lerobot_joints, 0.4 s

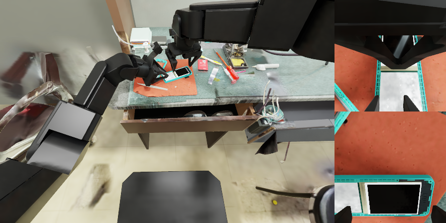R joints -81 13 100 -71 -96 -36 73, 636 -41 47, -1 1 -100, 37 -93 -1, 71. L joints 32 -16 -26 77 37 -46 -48, 614 28 28, 33 -77 -55, -92 -39 -1, 22. Torso joints 116. Base. Camera 216 22 429, 49 0 -87, -2 -100 0
{"right_j1.pos": -80.7, "right_j2.pos": 13.0, "right_j3.pos": 99.6, "right_j4.pos": -71.2, "right_j5.pos": -96.3, "right_j6.pos": -36.1, "right_j7.pos": 72.8, "right_grip.pos": 71, "left_j1.pos": 32.2, "left_j2.pos": -15.9, "left_j3.pos": -25.6, "left_j4.pos": 76.9, "left_j5.pos": 36.8, "left_j6.pos": -45.9, "left_j7.pos": -48.4, "left_grip.pos": 22, "t1.pos": 115.9, "forward.pos": 0.0, "left.pos": 0.0, "turn_left.pos": 0.0}

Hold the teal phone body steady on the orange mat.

{"right_j1.pos": -81.3, "right_j2.pos": 12.5, "right_j3.pos": 101.1, "right_j4.pos": -70.9, "right_j5.pos": -97.6, "right_j6.pos": -36.0, "right_j7.pos": 71.7, "right_grip.pos": 71, "left_j1.pos": 32.0, "left_j2.pos": -15.5, "left_j3.pos": -26.0, "left_j4.pos": 76.5, "left_j5.pos": 36.9, "left_j6.pos": -45.7, "left_j7.pos": -49.0, "left_grip.pos": 21, "t1.pos": 115.9, "forward.pos": -0.1, "left.pos": -0.2, "turn_left.pos": 0.0}
